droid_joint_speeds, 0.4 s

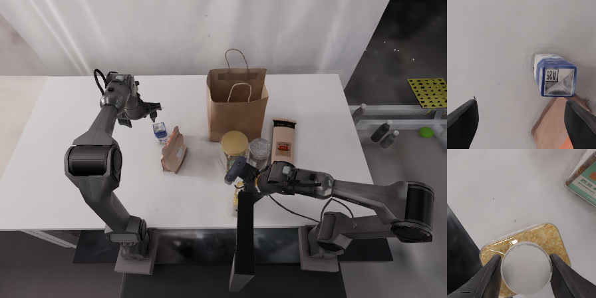R joints 72 70 -45 -4 48 11, 114 -47 146, 21 32 -92, 83 -55 0, 39. L joints -3 96 -80 1 67 -18, 364 300 170, 18 5 -98, 28 -96 0, 71. Camera -183 14 900, 51 0 -86, 0 -100 0

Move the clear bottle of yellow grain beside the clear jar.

[-0.03, 0.16, -0.51, -0.01, 0.37, 0.01, 1.00, 0.00, 0.00, 0.00, 0.00, 0.00, 0.00, 0.31]
